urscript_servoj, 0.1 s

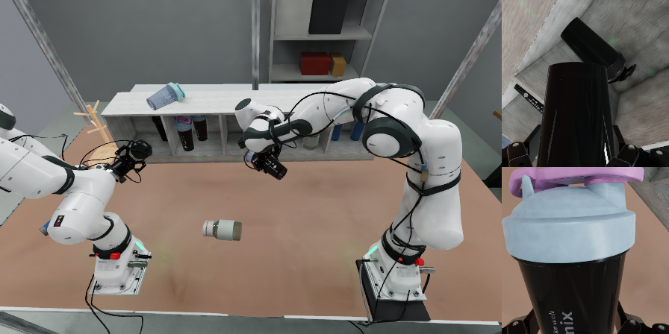R joints 78 23 -22 -103 -6 109 18, 346 -70 197, 6 -35 -94, 65 -69 30, 77. L joints -90 -36 135 -152 -98 108 50, 475 579 177, 86 -49 11, 27 64 72, 77. Camera -441 -3 967, 71 2 -70, 2 -100 -1
servoj([1.3571, 0.3973, -0.3864, -1.7932, -0.0973, 1.9055, 0.3149]) # right
rq_move(33) # right
servoj([-1.5721, -0.6326, 2.3607, -2.6597, -1.7127, 1.8832, 0.8777]) # left
rq_move(33) # left

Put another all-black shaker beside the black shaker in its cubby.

servoj([1.3745, 0.4061, -0.3711, -1.8446, -0.0540, 1.9665, 0.3913]) # right
rq_move(151) # right
servoj([-1.5276, -0.5398, 2.2969, -2.7060, -1.8727, 1.9762, 0.7046]) # left
rq_move(148) # left
